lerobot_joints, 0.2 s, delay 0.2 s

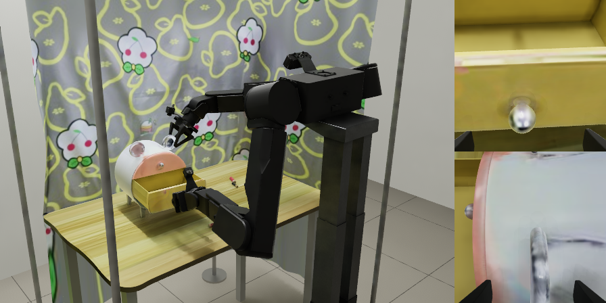R joints -72 -3 77 -39 -64 41 41, 564 156 260, 9 67 -74, 99 -14 -1, 52. L joints -19 -25 -6 109 22 4 -20, 359 262 127, 91 -14 -40, -16 -99 -1, 69. Camera -940 1160 878, 72 -61 -34, -65 -76 0
{"right_j1.pos": -72.4, "right_j2.pos": -2.8, "right_j3.pos": 77.3, "right_j4.pos": -39.2, "right_j5.pos": -64.3, "right_j6.pos": 41.1, "right_j7.pos": 40.6, "right_grip.pos": 52, "left_j1.pos": -18.7, "left_j2.pos": -25.1, "left_j3.pos": -5.5, "left_j4.pos": 108.7, "left_j5.pos": 21.6, "left_j6.pos": 3.5, "left_j7.pos": -19.9, "left_grip.pos": 69}

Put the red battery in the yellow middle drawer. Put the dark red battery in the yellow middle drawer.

{"right_j1.pos": -73.7, "right_j2.pos": 3.4, "right_j3.pos": 75.6, "right_j4.pos": -49.2, "right_j5.pos": -68.1, "right_j6.pos": 38.3, "right_j7.pos": 47.0, "right_grip.pos": 55, "left_j1.pos": -22.0, "left_j2.pos": -21.3, "left_j3.pos": -9.0, "left_j4.pos": 114.3, "left_j5.pos": 15.9, "left_j6.pos": 8.5, "left_j7.pos": -30.5, "left_grip.pos": 70}
